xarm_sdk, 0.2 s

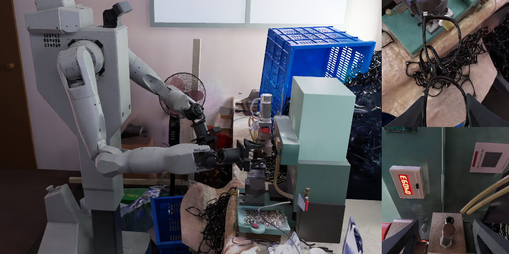R 751 -326 309, 95 31 0, 0 0 -100, 59. L 545 -126 202, 40 -37 -84, -65 -76 3, 46. Camera 642 -1749 927, -11 93 -34, 99 11 0
right.set_servo_cartesian([750.6, -326.2, 309.2, -89.8, -0.2, -72.2])
right.set_gripper_position(560)
left.set_servo_cartesian([545.0, -126.5, 202.4, 177.8, -33.1, -39.1])
left.set_gripper_position(435)

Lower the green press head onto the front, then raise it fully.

right.set_servo_cartesian([750.6, -326.1, 309.4, -89.8, -0.2, -72.2])
right.set_gripper_position(567)
left.set_servo_cartesian([578.1, -169.6, 232.3, 179.9, -29.7, -34.2])
left.set_gripper_position(285)
